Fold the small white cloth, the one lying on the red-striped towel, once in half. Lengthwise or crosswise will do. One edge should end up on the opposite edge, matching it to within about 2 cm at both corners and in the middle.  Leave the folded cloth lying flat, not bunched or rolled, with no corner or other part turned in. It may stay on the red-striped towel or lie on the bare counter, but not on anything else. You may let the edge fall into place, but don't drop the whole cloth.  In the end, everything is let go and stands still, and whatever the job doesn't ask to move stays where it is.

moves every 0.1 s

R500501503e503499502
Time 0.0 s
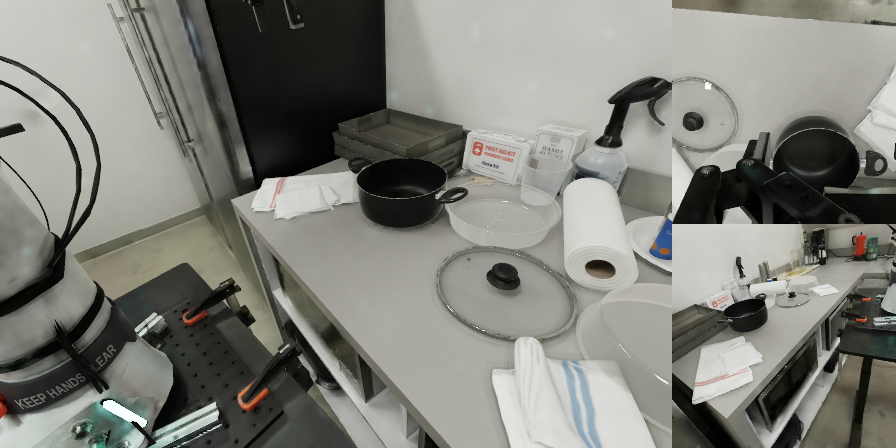C534 R479510393507600502438503579088e399439297

R502503513500501501500e510497507
R504507528501503502500e521495517
R506512547502505502500e534493529
R507519566502508503500e546493542
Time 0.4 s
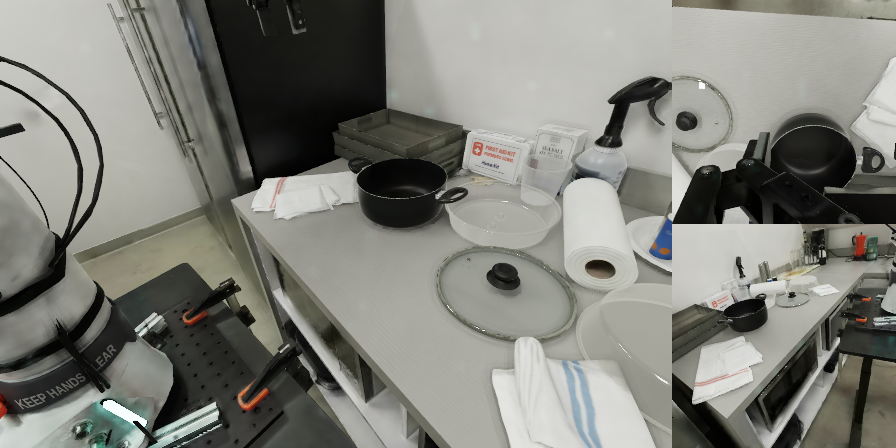C534 R479511397507600503440502580088e402438299

R506528582502510505500e556495557
R505538594501511505500e561500571
R503550604500513505500e562508583
R498562609499514505500e559519594
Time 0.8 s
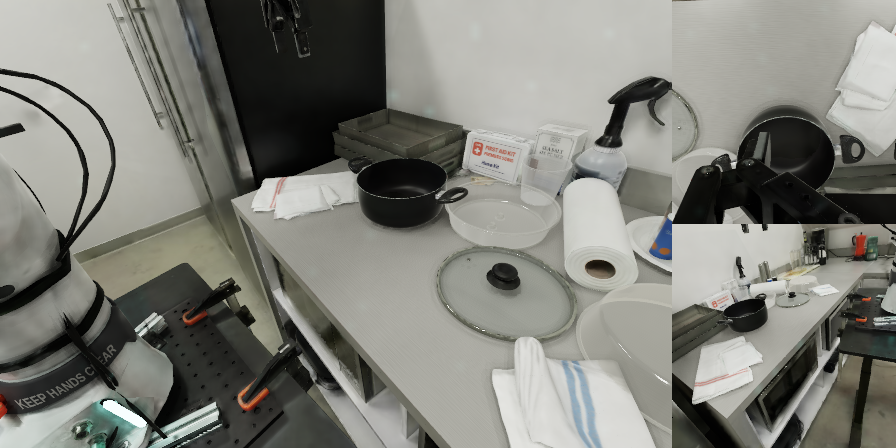C534 R477523425501600505449496586088e418438317

R492574611498515504500e553530600
R485584610497515503500e543541604
R491562579497511501500e528534577
R486566574497510499500e519541574
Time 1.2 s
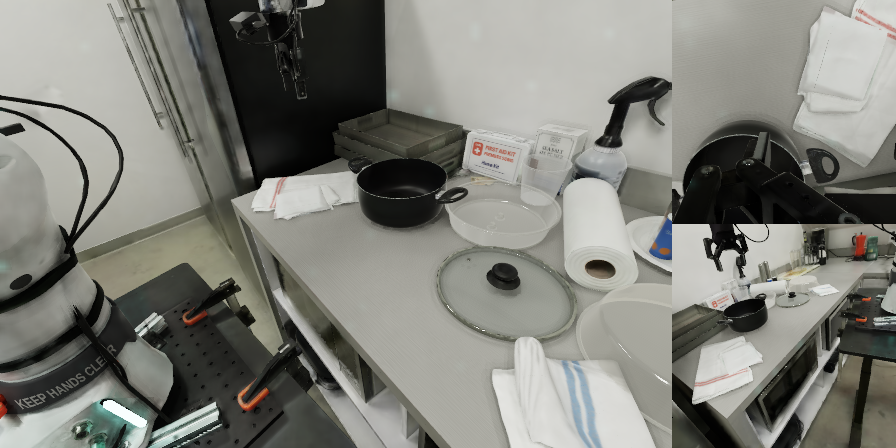C534 R471547453497600503461496592088e430446343

R481570571498511498500e511547572
R472580572498513498500e505554573
R465588569498512497500e499561573
R465588560498511497500e495562566
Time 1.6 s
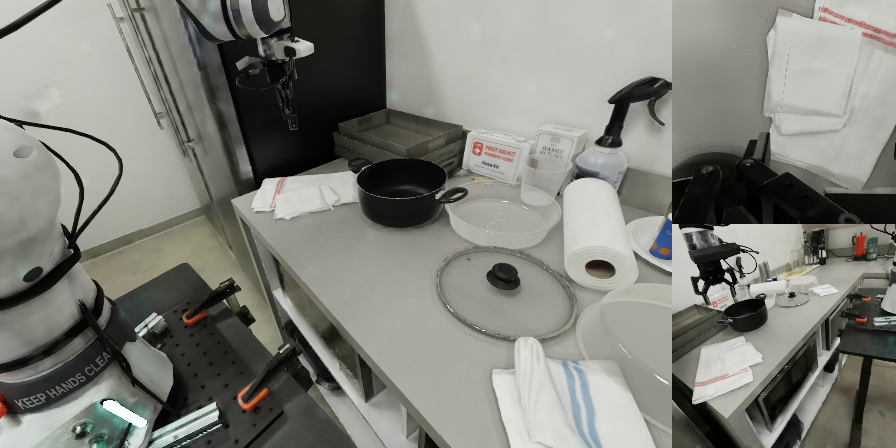C534 R461567469496600501470498595088e432458360

R471578550498509496500e492558555
R480560538499507496500e491548542
R490538527500505496500e493534528
R499517518500504497500e496520515
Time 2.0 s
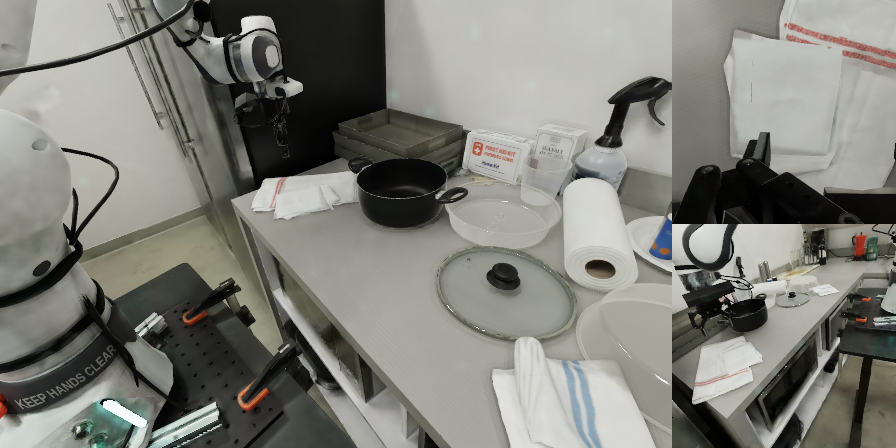C534 R450590480497600499478500597088e430473374

R505503511500503497500
R507497507500502497500
R506496504
R504498502
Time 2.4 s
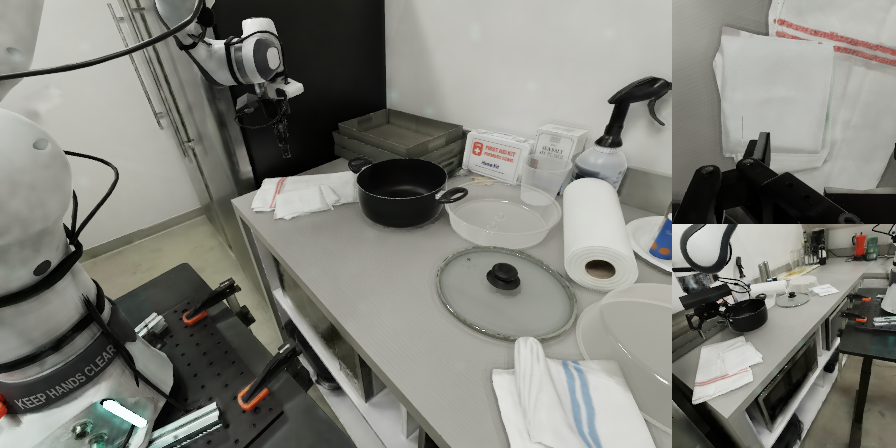C534 R451590483498600501479499598088e430474375

R504499500
R503500499
R501501499
hold
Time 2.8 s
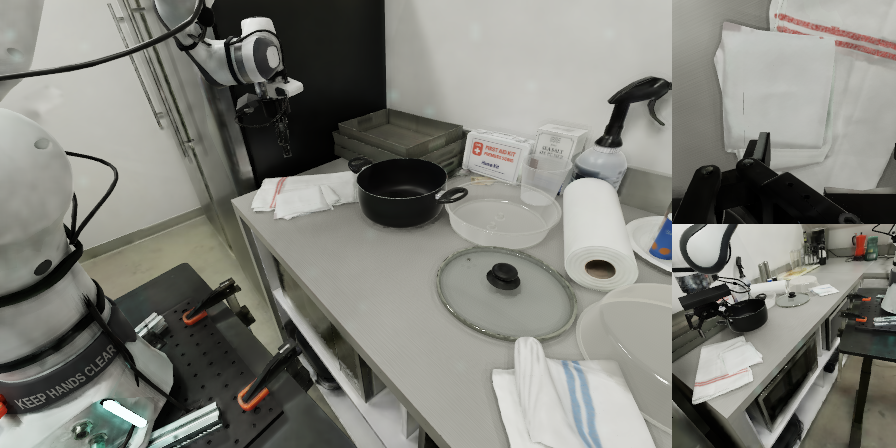C534 R452590483500600500480500598088e429475376

hold
hold
hold
hold
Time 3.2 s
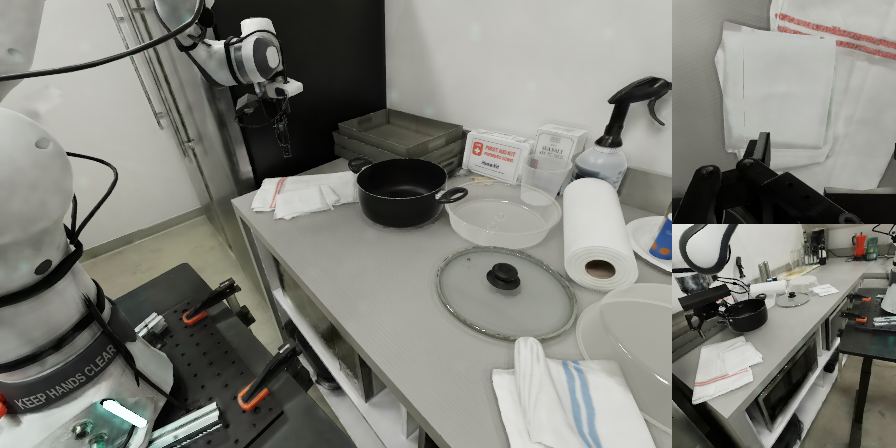C534 R452590483500600499480501598088e429475376

R501512507500501500460
R502525515500501500460
R502532519500502500460
R503540522501502500461
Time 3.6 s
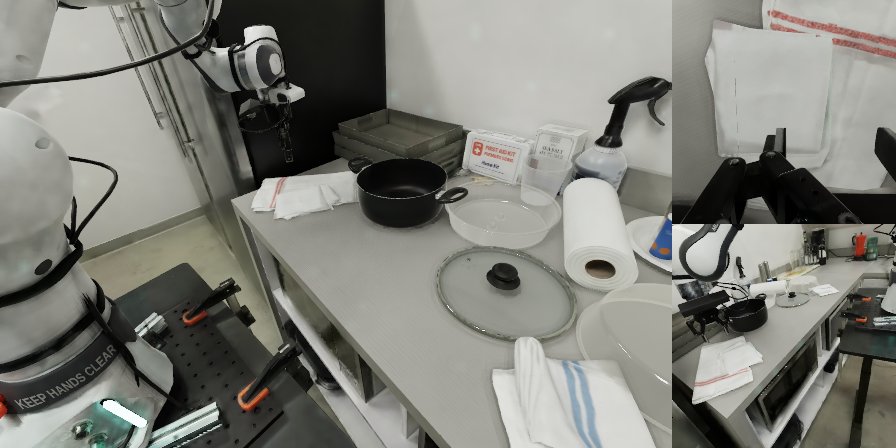C534 R452596485500600499481501598062e430480379

R503544525501503500470
R503539524501503500480
R503541525501503500489
R503541524501503500500
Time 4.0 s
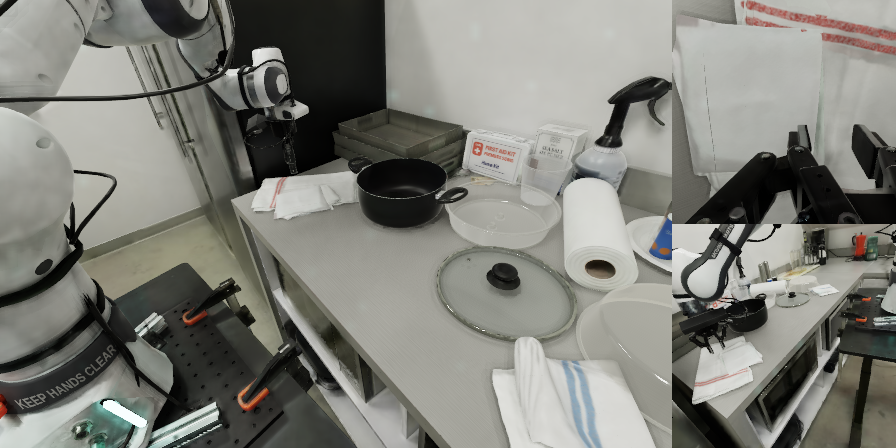C534 R453608490500600498484502599037e430492384

R503537521
R503534518501502501500
R502530515501502501500
R502526513501502501500
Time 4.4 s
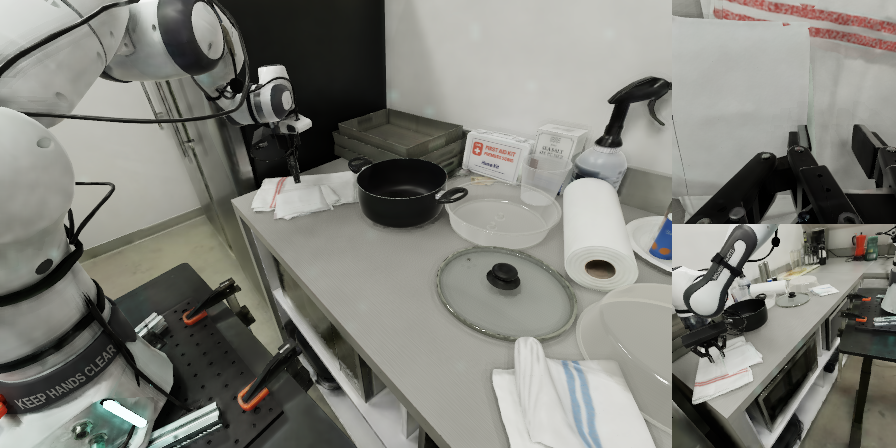C534 R454618493501600498485502599037e430503387

R501521511502502501500
R501517509
R501514508501502501500
R501510507
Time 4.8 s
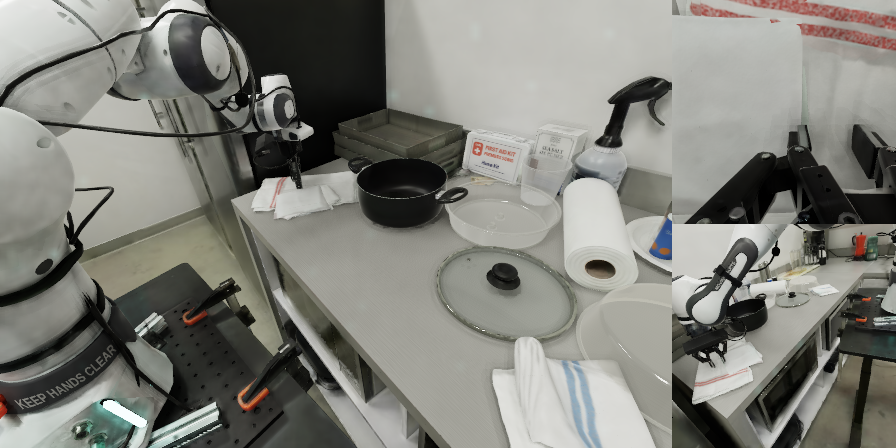C534 R454624495501600499486502599037e431510388

R500509506
R500510505
R500510504
R500511503
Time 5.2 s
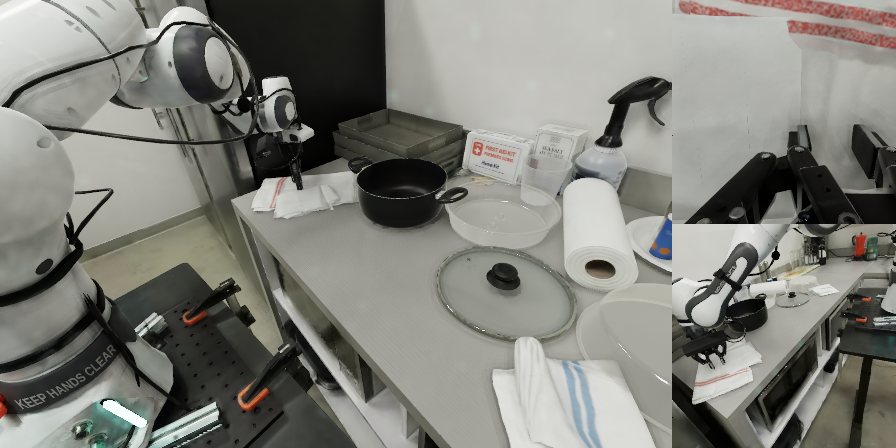C534 R454625496501600498486502599037e430514388

R500511502
R499511501
R499511501
R499511501
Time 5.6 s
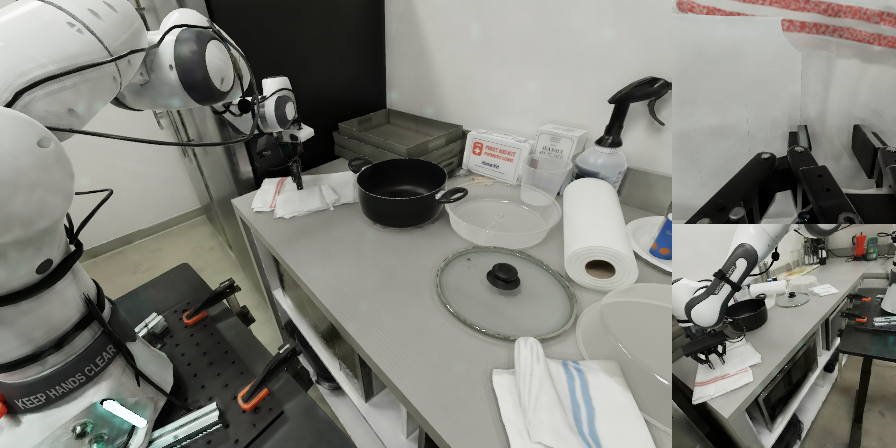C534 R454625496501600498486502599037e430514388

R499511500
R499511500
R499510500
R499510500
R499510500
R499510500
R499510500
R499510500
R499510500
R499499499
R499488499
R499488494501500501500
R499488489501499501500
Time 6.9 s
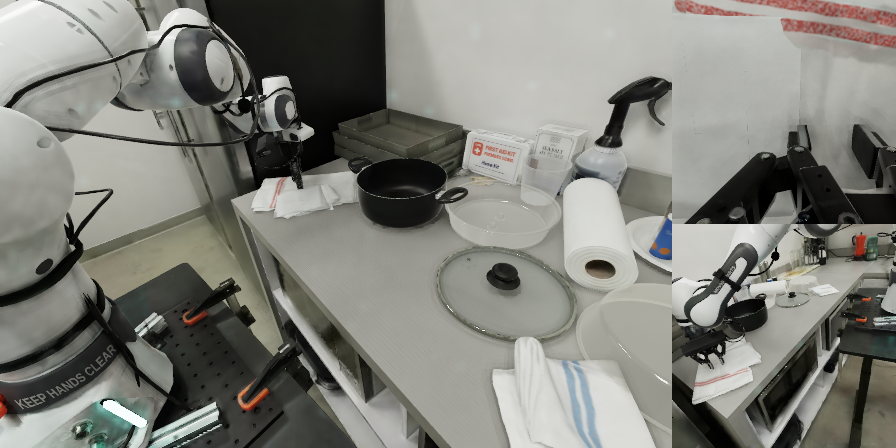C534 R454625497501600499486501599037e430514388

R498488485501498501500
R498488483501497501500
R498489484500497502500
R499491484500497502500
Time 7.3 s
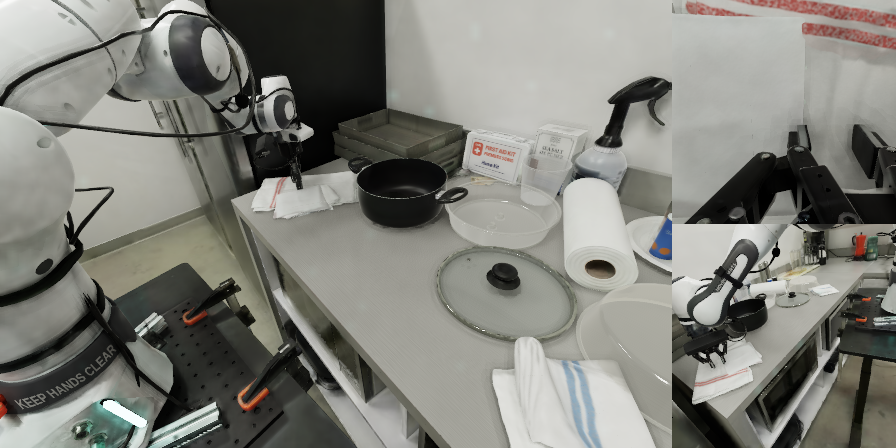C534 R454624495501600499486501599037e430510388

R499494484500497501500
R499496484
R499496486
R499494488
